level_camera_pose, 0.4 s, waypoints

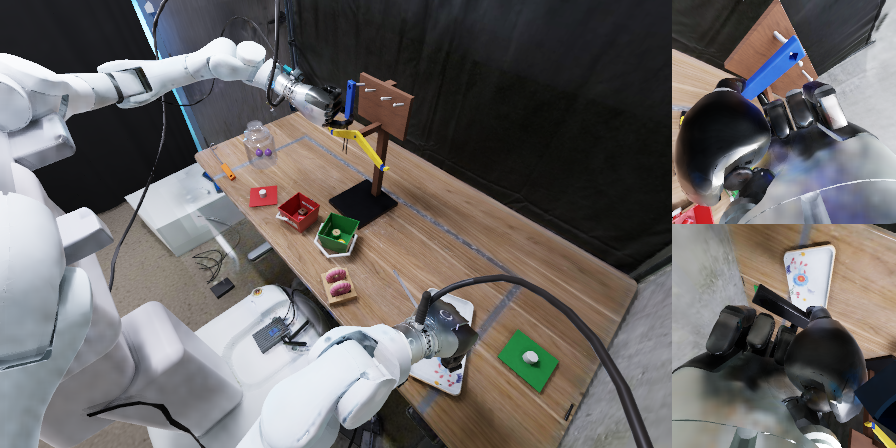R 181 559 195, 20 98 7, -93 22 -31, 22, tips -21 -145 243, -21 -179 244, -5 -142 145, 21 -138 143, 37 -147 131. L 29 419 779, 82 25 51, 53 -1 -85, 23, tips -41 151 229, -42 185 228, -20 154 132, 0 156 130, 15 166 116. Camera 750, -1 76 65, 100 1 0
R545640299520598507407522469022t500500500i500500500m500500500r500500500l500500500 L507605445582525551553499415023t500500500i500500500m500500500r500500500l500500500

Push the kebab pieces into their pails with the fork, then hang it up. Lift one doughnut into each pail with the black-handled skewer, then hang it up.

R545640299520598507407522469000 L508604444582525551553499415000i500501500
